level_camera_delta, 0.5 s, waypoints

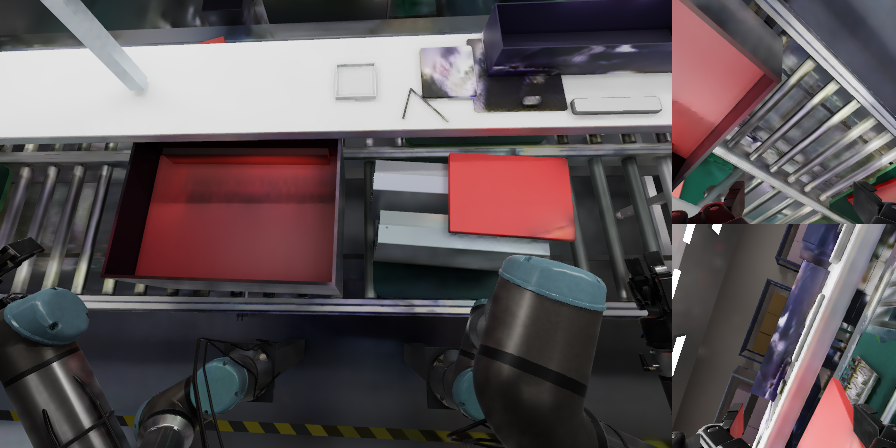R 547 654 120, -11 0 99, 37 93 4, 88. L -654 576 104, -33 86 39, -76 0 -65, 88. Camera 1037, -6 96 28, 100 7 0

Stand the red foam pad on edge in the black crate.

R467609530493487544500 L500500500
